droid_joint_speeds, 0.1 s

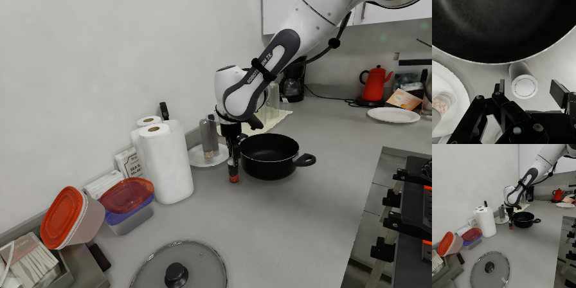R joints -4 49 7 -90 -10 140 -40, 688 32 97, -1 -1 -100, -75 66 0, 69. Camera 250 595 549, 60 -65 -46, -77 -63 -11

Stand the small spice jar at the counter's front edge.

[0.01, 0.08, -0.01, 0.05, -0.01, 0.03, 0.01, 0.23]
